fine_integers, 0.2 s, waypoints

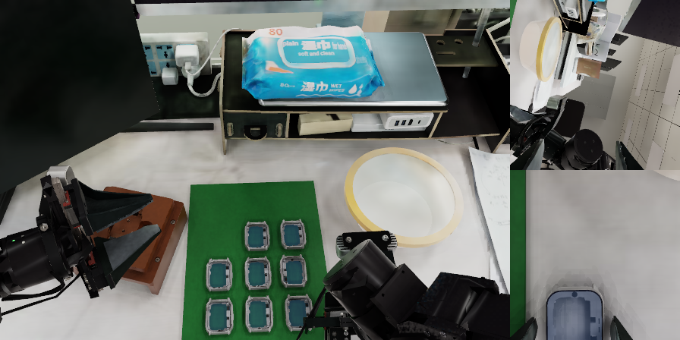R 260 -132 17, 41 -1 -91, 0 -100 1, 46. L 322 127 184, 40 -91 -9, 22 0 98, 48. Camera 72 19 604, 59 -3 -80, -5 -100 0
26019,-13243,1721,30613,17,6524,4603,32192,12733,18372,15858,5016,1569,4755

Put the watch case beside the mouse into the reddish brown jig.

25969,-14242,6721,31894,-912,6822,4503,30943,7789,15372,18272,4574,2259,4754
